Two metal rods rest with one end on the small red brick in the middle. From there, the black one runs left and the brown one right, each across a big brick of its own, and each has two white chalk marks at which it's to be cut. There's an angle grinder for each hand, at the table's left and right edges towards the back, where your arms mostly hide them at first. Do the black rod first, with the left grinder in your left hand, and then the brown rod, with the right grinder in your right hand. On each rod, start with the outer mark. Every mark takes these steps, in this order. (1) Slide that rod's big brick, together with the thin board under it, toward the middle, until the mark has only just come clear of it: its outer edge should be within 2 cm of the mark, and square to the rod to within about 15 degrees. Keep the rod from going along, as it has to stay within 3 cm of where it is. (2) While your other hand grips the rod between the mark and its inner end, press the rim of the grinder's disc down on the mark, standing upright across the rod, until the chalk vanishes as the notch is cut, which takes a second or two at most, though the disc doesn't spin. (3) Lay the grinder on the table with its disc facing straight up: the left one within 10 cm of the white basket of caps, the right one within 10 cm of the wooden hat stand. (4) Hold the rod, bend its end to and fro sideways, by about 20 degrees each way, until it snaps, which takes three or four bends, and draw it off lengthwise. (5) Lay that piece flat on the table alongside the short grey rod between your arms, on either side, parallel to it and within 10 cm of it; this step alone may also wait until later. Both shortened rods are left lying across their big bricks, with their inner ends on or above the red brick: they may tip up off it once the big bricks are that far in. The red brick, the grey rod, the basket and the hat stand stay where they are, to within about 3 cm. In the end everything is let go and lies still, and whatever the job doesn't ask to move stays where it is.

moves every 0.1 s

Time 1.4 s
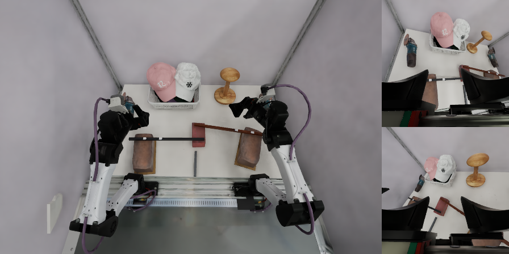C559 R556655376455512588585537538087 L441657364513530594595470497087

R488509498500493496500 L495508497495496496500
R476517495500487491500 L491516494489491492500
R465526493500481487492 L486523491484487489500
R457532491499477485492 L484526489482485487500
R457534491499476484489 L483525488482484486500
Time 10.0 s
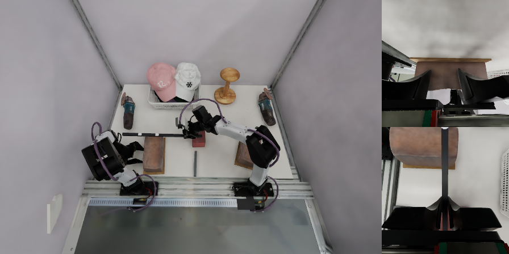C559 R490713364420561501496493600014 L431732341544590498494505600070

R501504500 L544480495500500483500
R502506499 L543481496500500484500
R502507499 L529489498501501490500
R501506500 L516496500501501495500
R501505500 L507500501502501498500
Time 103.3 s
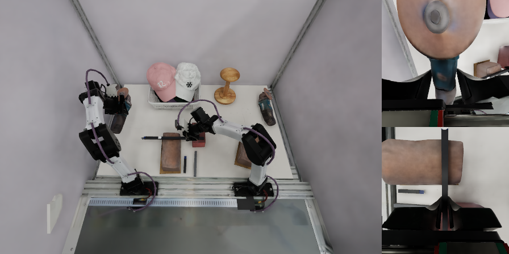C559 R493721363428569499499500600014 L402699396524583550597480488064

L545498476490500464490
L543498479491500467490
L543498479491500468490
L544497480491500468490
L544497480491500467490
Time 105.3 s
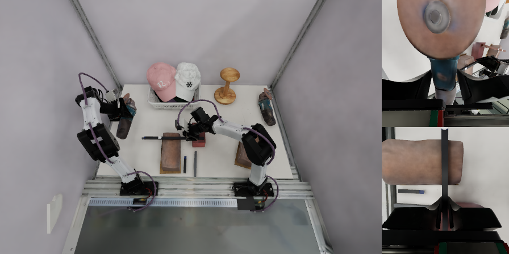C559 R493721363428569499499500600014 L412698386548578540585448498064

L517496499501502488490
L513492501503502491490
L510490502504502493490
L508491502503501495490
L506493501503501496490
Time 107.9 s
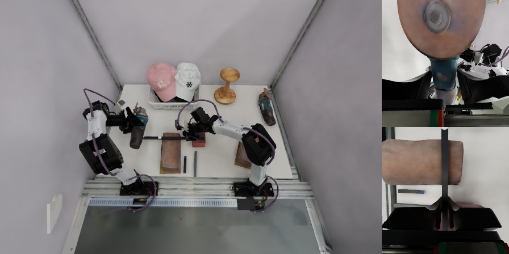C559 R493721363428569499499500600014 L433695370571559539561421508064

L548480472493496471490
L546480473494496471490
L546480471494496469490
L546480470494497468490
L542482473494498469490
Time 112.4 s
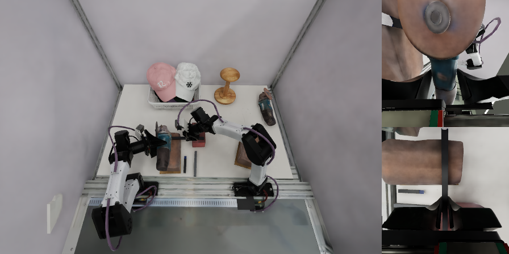C559 R493721363428569499499500600014 L467693341587525543520403515064

L501497497
L502497497
L502497497
L501497498
L501496498
L502503497
L503509496
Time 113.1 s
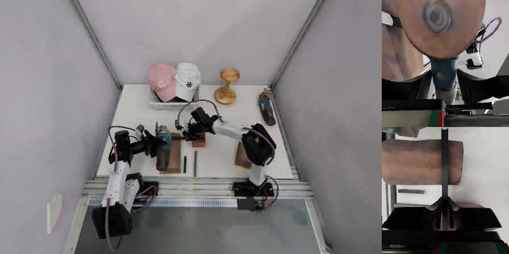C559 R493721363428569499499500600014 L467694341587525543521403515064

L503514496
L503518495
L503517496
L502514498
L501514498497499498490
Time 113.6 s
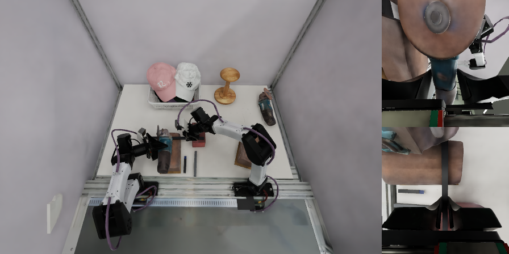C559 R493721363428569499499500600014 L468700339587526542520403516064

L501516497491498498490
L501513497491498498490
L501512497490498498490
L501512496491498498490
L501511496491498498490
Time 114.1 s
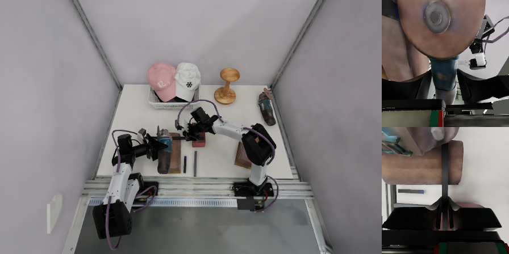C559 R493721363428569499499500600014 L468701339587525542520403516064

L501511496491498498490
L500511497491498498490
L500510497491498499490
L500510497491499499490
L500509497491499499490
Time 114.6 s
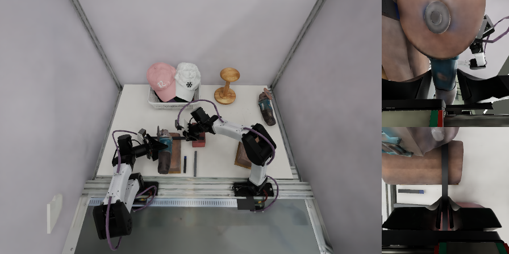C559 R493721363428569499499500600014 L468701339587524543519403516064

L500509497491499499490
L499486503496500502490
L498463510500502504490
L488453521502504509490
L477449532509506514490
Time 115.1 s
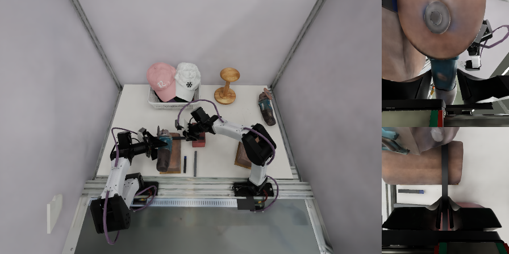C559 R493721363428569499499500600014 L467697341588531536519407531064

L468459540518507519490
L462470540524507522490
L466481530523509521490
L468487524519510522490
L468487524518510522490
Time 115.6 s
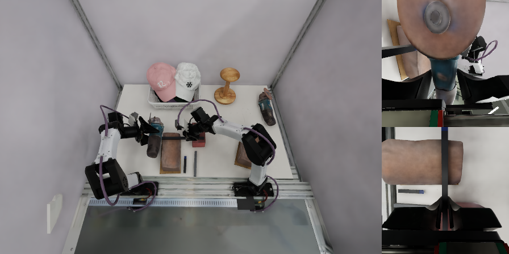C559 R493721363428569499499500600014 L455692356581547535540412526064

L468484525518510521490
L466483528519510521490
L464483529518510522490
L467484526516509521490
L465484526515509522490
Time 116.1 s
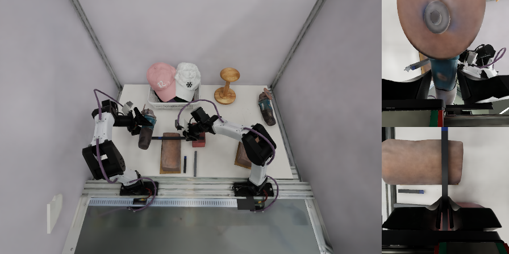C559 R493721363428569499499500600014 L443693369572561534559421516064

L465484524515509522490
L466483523514509522490
L474482515513508518490
L477481512513508516490
L479480509512507515490
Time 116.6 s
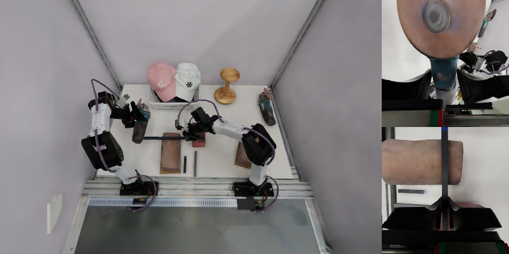C559 R493721363428569499499500600014 L434695377562570534572431511064

L479479510512507514490
L480479511512507514490
L481479510513507514490
L482478507512507513490
L483478506512507512490
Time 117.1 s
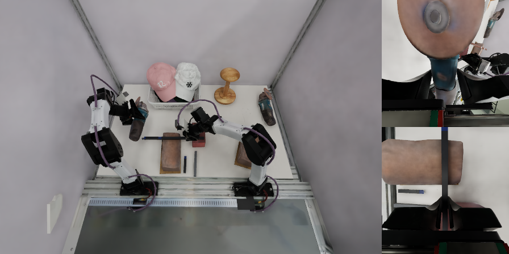C559 R493721363428569499499500600014 L430695381558574533577436509064

L484477506512506512490
L483477506512506512490
L484477505512506512490
L486477504512506511490
L488477502512506510490
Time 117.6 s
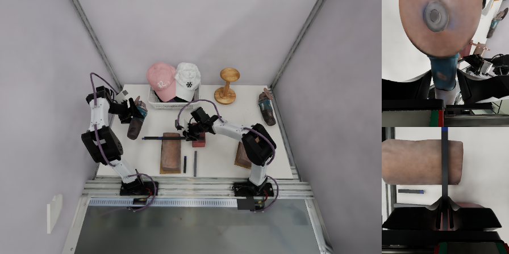C559 R493721363428569499499500600014 L428695382556576533579439508064

L489477501512506509490
L490477501511506509490
L490476501511506509490
L491478501511505508490
L493482501510505507490
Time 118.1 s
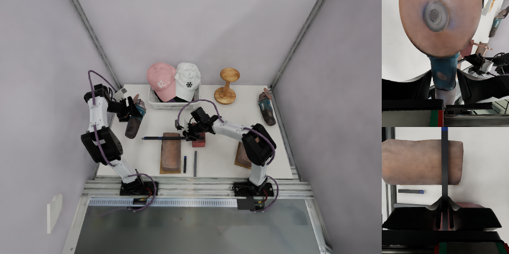C559 R493721363428569499499500600014 L426692383554577535581442503064

L496488499507504505490
L498490498505502504490
L500490498504501502490
L501491499504500501490
L501494501503500501490
